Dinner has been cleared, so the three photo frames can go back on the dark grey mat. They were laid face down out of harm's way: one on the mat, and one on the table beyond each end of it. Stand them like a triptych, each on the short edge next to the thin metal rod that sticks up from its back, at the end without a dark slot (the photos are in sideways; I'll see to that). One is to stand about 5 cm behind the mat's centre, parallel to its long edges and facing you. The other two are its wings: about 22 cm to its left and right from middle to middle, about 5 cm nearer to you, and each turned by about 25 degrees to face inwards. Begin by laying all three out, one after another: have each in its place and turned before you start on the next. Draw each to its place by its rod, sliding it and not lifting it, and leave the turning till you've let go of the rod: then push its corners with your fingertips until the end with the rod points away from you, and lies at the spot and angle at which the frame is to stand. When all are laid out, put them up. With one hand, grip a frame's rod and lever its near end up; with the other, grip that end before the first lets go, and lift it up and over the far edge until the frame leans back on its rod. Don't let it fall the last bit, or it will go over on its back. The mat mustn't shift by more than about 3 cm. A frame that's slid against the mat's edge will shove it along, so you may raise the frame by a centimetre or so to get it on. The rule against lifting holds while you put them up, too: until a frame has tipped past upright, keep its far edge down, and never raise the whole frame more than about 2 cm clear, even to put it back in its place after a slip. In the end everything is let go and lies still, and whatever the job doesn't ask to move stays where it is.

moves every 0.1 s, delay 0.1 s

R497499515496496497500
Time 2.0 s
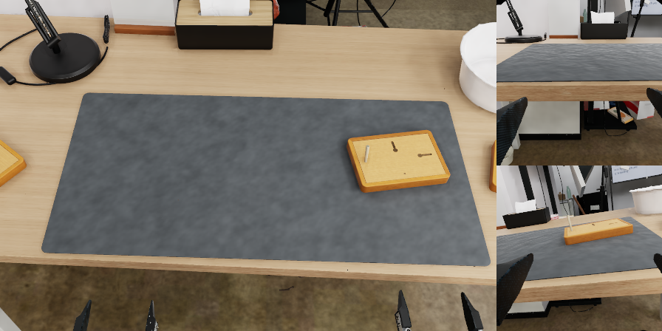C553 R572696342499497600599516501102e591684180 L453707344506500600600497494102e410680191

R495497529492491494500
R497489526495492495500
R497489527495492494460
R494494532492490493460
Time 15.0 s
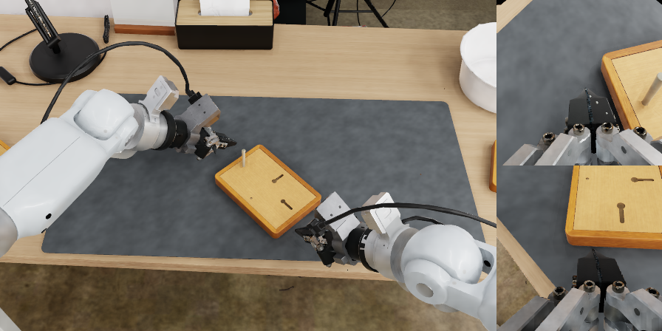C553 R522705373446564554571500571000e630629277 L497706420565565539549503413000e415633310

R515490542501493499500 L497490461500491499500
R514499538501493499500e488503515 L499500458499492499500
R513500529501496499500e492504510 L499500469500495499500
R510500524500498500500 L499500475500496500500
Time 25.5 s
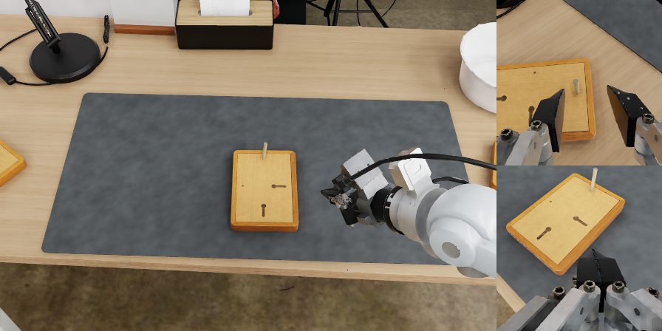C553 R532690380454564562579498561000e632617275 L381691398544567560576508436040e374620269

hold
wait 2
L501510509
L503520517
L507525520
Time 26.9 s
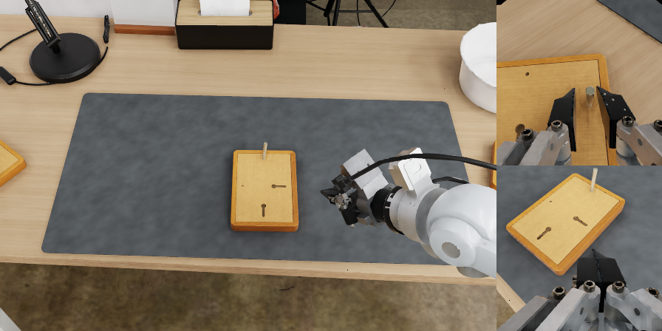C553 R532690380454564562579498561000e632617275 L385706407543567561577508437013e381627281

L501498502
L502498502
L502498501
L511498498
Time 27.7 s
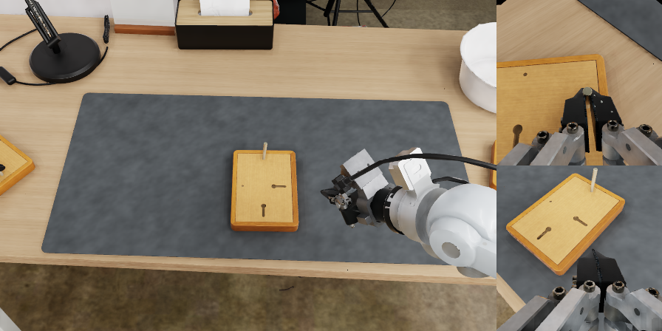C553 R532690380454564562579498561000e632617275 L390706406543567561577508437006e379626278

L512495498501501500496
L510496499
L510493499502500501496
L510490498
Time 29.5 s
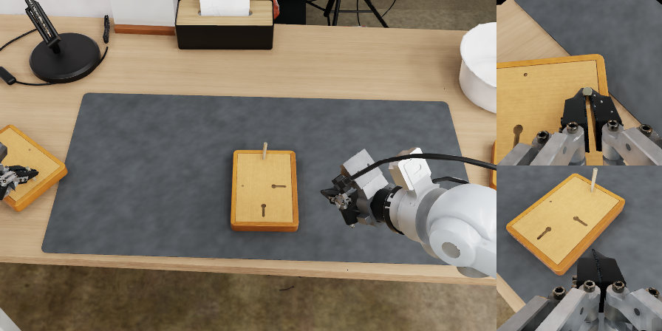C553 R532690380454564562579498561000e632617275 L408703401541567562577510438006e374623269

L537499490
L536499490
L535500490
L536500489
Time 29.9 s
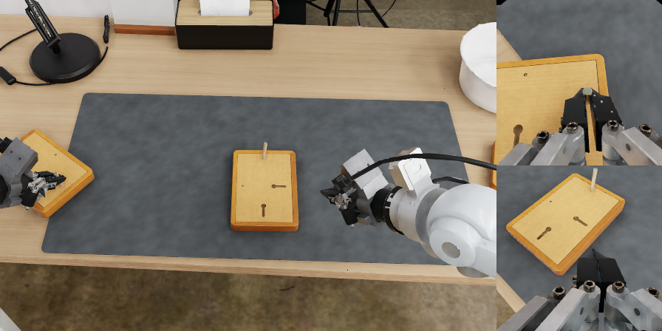C553 R532690380454564562579498561000e632617275 L422703397542566562577510437006e373623266

L536501488e499507497
L535501489e500507498
L536501489
L537501489
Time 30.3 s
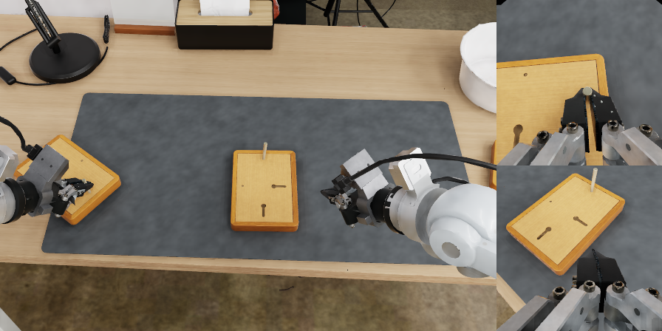C553 R532690380454564562579498561000e632617275 L435702393542566562577510437006e373624266

L537501489
R489502499500498500500 L537503489
R479503499500497500500e491498514 L537504489
R478504499500497500500 L535505489
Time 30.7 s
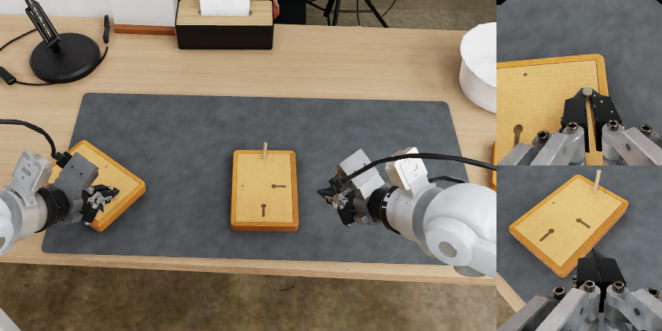C553 R529690380453564561578498562000e631617277 L447703389541566563578510438006e374625267

R479504500500497500500 L535504488499502499496
R477504500500497500500 L535505488498501499496
R480504499 L532505489
R477503500500497500500 L533503490
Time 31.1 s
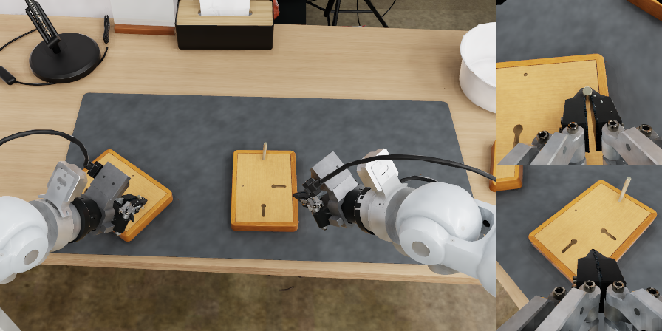C553 R519691379450564558575499566000e626617283 L460704385542567561577509437006e375627270

R471504501500496500500 L533502490
R466504499500495500500 L532501490
R467505499500496500500 L525501491
R467504500500496500500e482512517 L511501496500500499526
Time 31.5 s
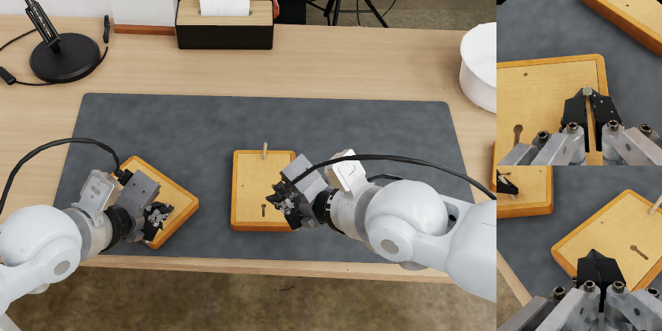C553 R507693379447564555571499570000e621618290 L471704382543567561577509437006e377628274

R467505500500496500500e482513517 L506501497500501499526
R477504501 L500487497499500500520
R487504502 L498474494499500500505
R492504502 L498462496
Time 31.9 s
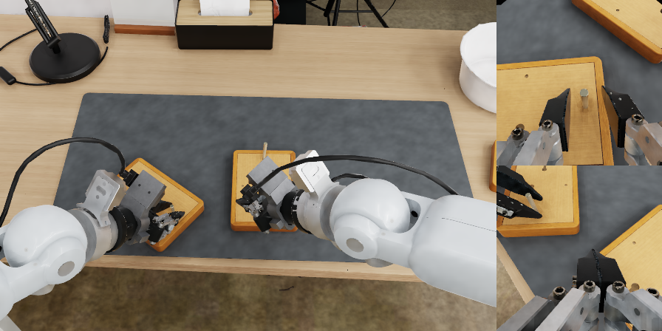C553 R496695379444564553568499574000e614621296 L473701380543567561577508437030e377628274

R494503501 L499476496e496485495
R494503501 L488486504500503499500e496486495
R492503502 L475492510499505499500
R490504501 L465492516500503500500
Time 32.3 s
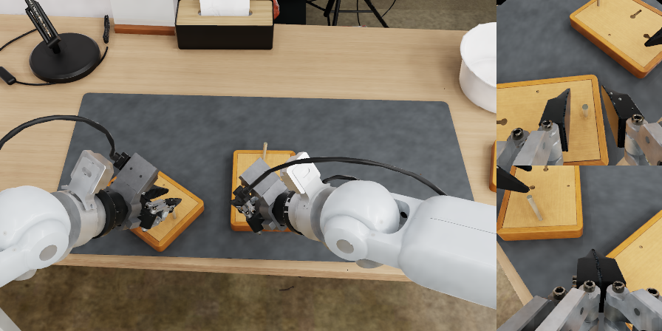C553 R493696379444564553568498573000e612622298 L471691380547566559574507433030e375623271

R491504501 L466500517499503500470
R492504501 L466508517499504499470
R491504501 L462511520499504499481
R494502501 L473509513
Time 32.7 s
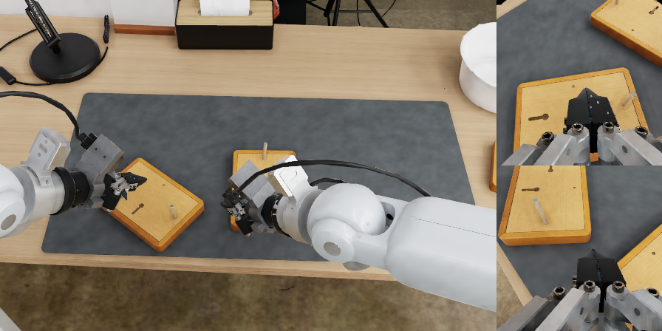C553 R489698379444564553568498573000e609624300 L459690387552565555569506428001e375621270

R494502501 L475511514499502500500
R493503502 L475514514499506499500
R491504501 L467517517499504499500
R494503501 L473515512
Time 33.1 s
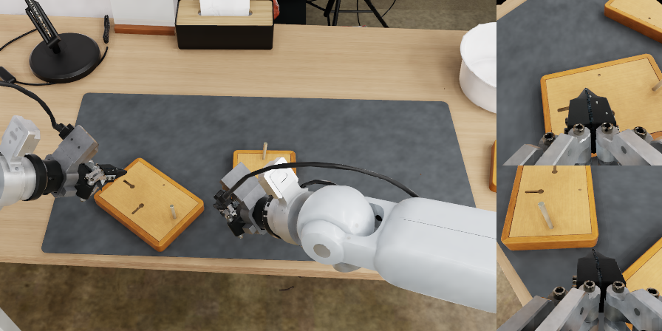C553 R486699379444564553568498574000e607625302 L449692393557564552565505424000e376621272

R495502502 L480515508499502500500
R496501502 L485514507499503500500
R496501501 L483515508499502500500
R497501501 L486513506
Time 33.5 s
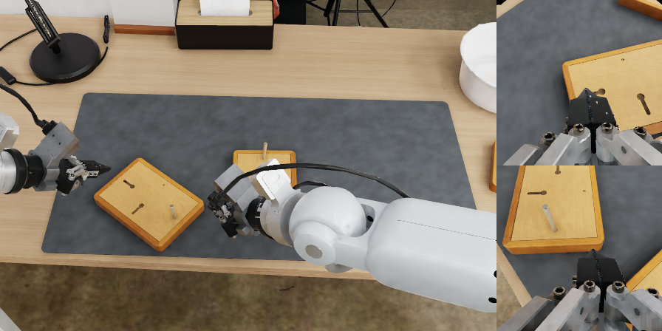C553 R484700380444564553568498573000e605625303 L442696397559564550562504422000e378622275

R497501501 L488512504498501500500
R498501501 L491510502
R498501501 L492509502499501500500
R498501501 L493510501
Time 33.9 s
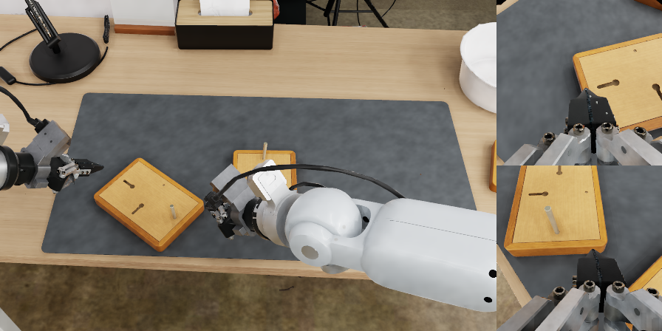C553 R483700379444564553568498573000e604626303 L439698400560563548561503421000e379623278

R499501501 L493510502
R499500501 L493509502499501500500
L495508500
L497507499
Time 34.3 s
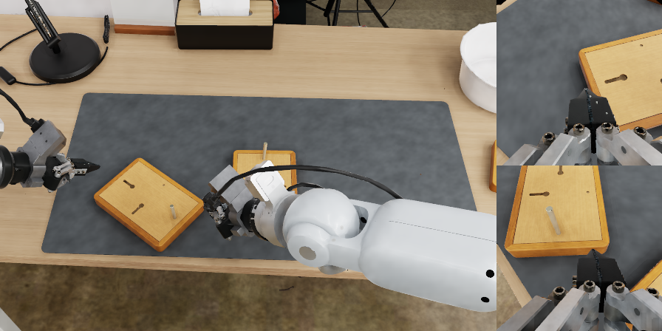C553 R482701379444564553568498573000e604626304 L436699401561563548560503420000e380624279

L500506498
L500505498
L500505498
L500505498
L500504498
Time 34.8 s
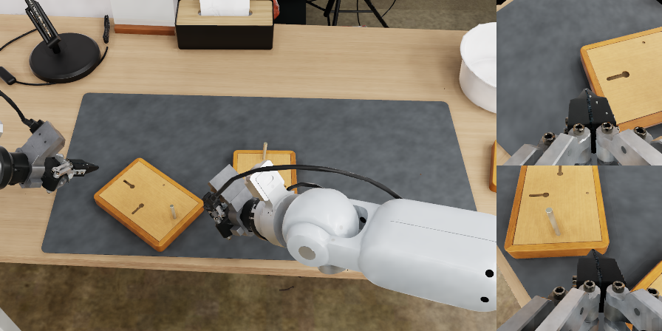C553 R482701380444564553568498573000e604626304 L436700401561563548560503420000e380624280

L500502499
hold
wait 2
R497512501 L499513500
R495523503 L498525501
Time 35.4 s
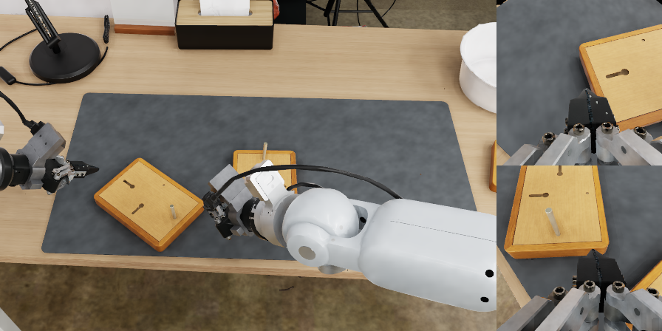C553 R482701380444564553568498573000e603627304 L436701401561564547559503420000e381625280

R495527502 L499527499
R496523502 L501521498
R494512504 L505510496
R493505505 L508504494
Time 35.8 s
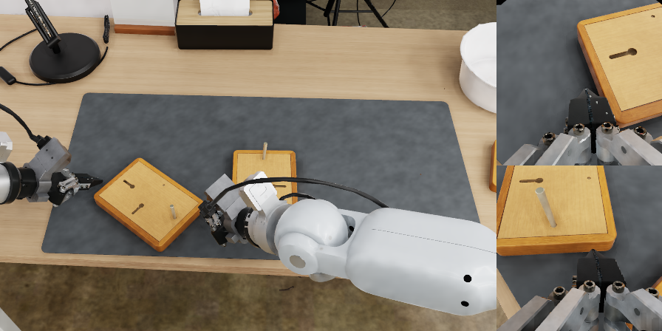C553 R479709381445564553568499573000e600631305 L436710400561564547559503420000e381627281

R497500512500498500500 L505499487500499500500
R502500517500497500500e498503501 L499499482500496500500
R505499526501497500500e495503502 L499498475500495499500
R502499528501497500500 L503499471500495499500
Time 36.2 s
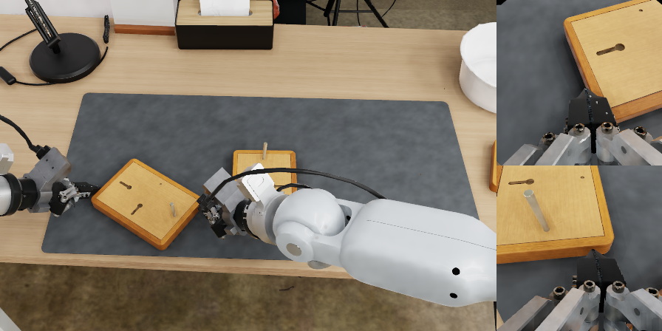C553 R479710386443564551566499575000e597631307 L436711395558564550563503422000e378626276

R498499530501496500500 L507499468499495499500
R494499531500495500500 L512499467499495499500
R490499531500496500500 L518498467500495499500e489500468
R487499530501496500500 L522498467500494499500e491500471
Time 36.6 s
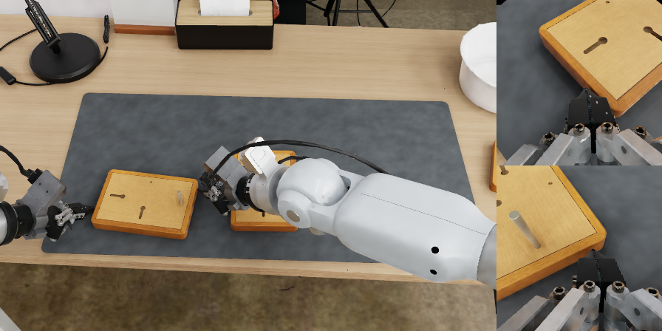C553 R477710397439564547561499579000e591632310 L435711384553565555570504429000e373625264

R483499524501495500500 L525497471500495498500
R482499521500496499500e472508507 L527496474500496498500
R482499516500496500500e474509505 L525497480500496499500
R481499512500497501500 L524498483500496499500
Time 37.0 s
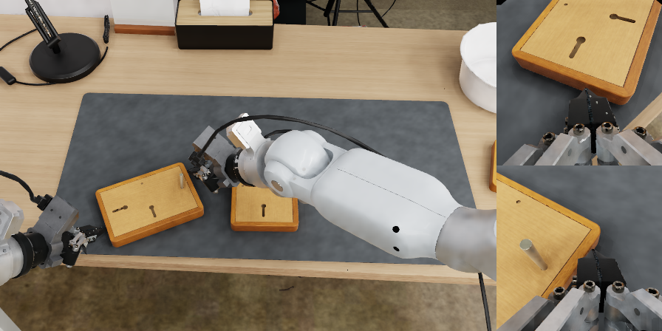C553 R471710407437564544556498583000e581633313 L442711374548564560577503436000e370624255

R496499511 L509495483
R507497512 L494492481
R514482509 L486479495500503500500
R512467504501501500500 L491466508500507500500
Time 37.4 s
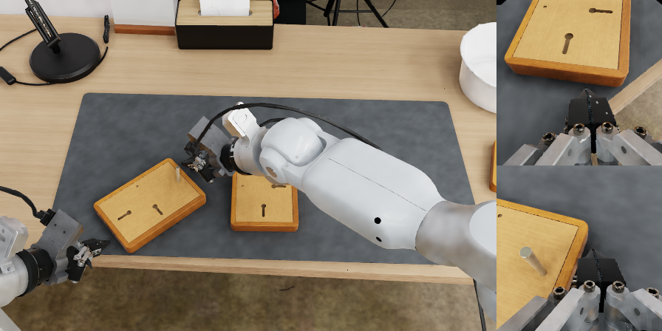C553 R470709411436564542554499584000e577633314 L444710367547565560577502437000e369623251

R509472485501503500500e529493494 L491471527502510500500
R508488469500505500500e536503489 L488486535502511500500
R502499464499503501500 L490497530501509500500
R501500463499502501500 L489496531501509500500
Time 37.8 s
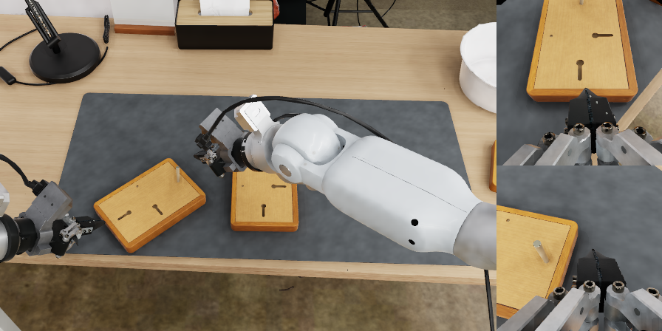C553 R476701406439564547560498580000e587631311 L442702375557564552566502425000e370623256

R505498466500503500500 L490497530501510500500
R504499467500503500500 L490496530501509501500e511511530
R499499478 L491497519501504501500e507509516
R500500482499500501500 L494497516501503499500
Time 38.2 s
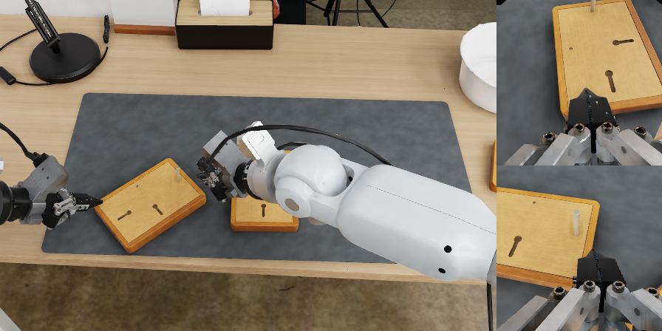C553 R478701395442564551564498577000e595632308 L440702385563565543555502417000e374626268

R504499485500502500500e509494497 L495499513500505499500
R503500484e508493497 L495498515500504500500
R500500485500500500500 L494497513501503501500
R502500489 L496498510501503500500
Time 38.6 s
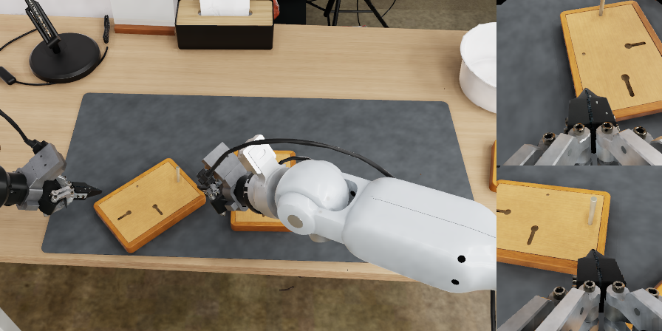C553 R479700390443564552566498575000e598631306 L439702389566564539550502413000e377628273

R502500490500501500500 L497498509
R501500491 L497499509500502500500
R500500490500501500500 L497498508501503500500
R501499491e503494499 L497498509501503500500
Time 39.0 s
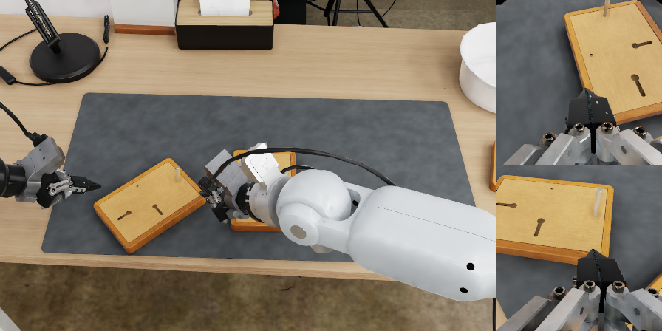C553 R480701387444564553568498574000e600631305 L438702392568564536546502411000e380628278

R500499493e502492500 L497498506
R501500497 L498498504
L499498501
hold
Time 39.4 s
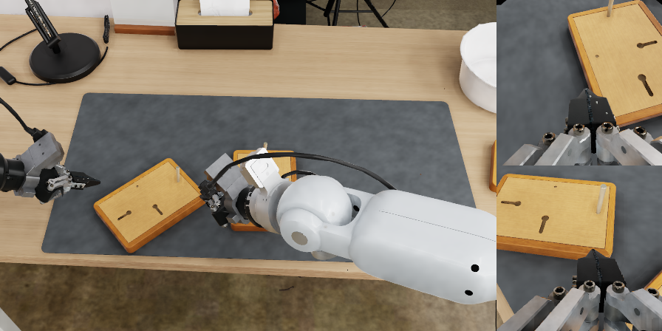C553 R480700385444564553568498573000e601630305 L437702394569564535544502410000e382629281

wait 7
R499511498 L498511502500505500500
R497523495 L497522504500510500500
R496528496 L497528503499506501500
R496524501 L497525500
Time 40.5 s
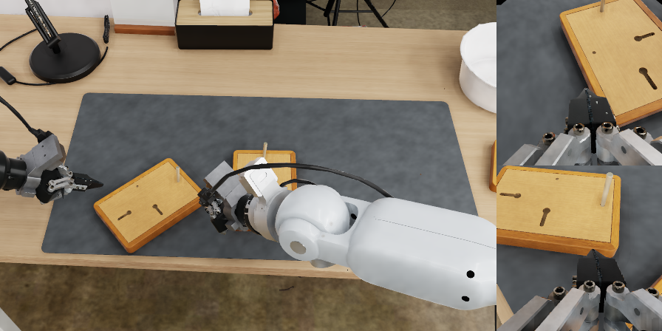C553 R479705384444563553568498574000e600632305 L438706394572563530536503407000e385631285

R495512507 L501514495
R494506508 L507506492
R498501512 L508501487499496500500
R503501516 L506501483499492500500
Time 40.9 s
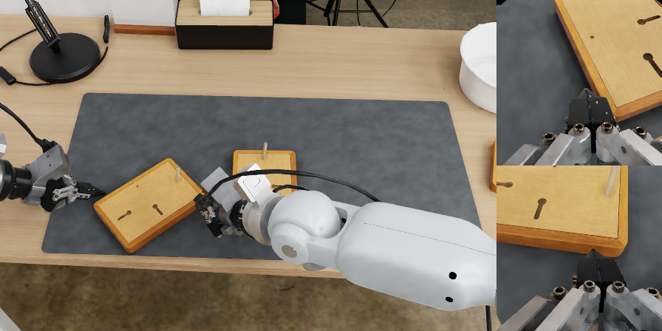C553 R477710386444564553568498574000e597634306 L438710393570564531537503407000e385632284

R506500521 L511501477500490499500
R505500523 L516500475500490499500
R503500525e491505503 L522501471499489499500
R501500525e489506504 L525500472499488499500
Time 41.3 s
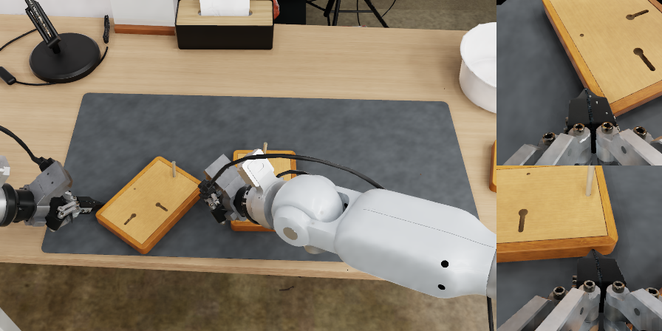C553 R479710392444564553568499574000e595634307 L439710387565564541551504414000e377630273

R497500523 L529500471499489499500
R495500520 L530500474499490498500
R495500513 L523500482499494498500
R495500510 L520500486499495499500
